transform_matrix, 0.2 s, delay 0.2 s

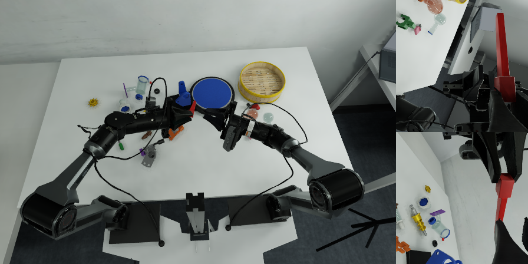R 256 -52 277, 43 90 2, 38 -20 90, 20. L 241 15 300, 28 -90 -32, 36 -21 91, 13. Camera -144 -4 924, 46 -1 -89, -6 -100 -1
right matrix: -0.821 0.377 0.429 0.256 0.379 -0.203 0.903 -0.052 0.427 0.904 0.023 0.277; gripper: 0.020
left matrix: 0.889 0.361 0.283 0.241 0.373 -0.210 -0.904 0.015 -0.267 0.909 -0.321 0.300; gripper: 0.013

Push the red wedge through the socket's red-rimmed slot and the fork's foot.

right matrix: -0.825 0.367 0.429 0.254 0.380 -0.201 0.903 -0.053 0.418 0.908 0.026 0.280
left matrix: 0.890 0.359 0.283 0.241 0.372 -0.211 -0.904 0.015 -0.265 0.909 -0.321 0.300; gripper: 0.000
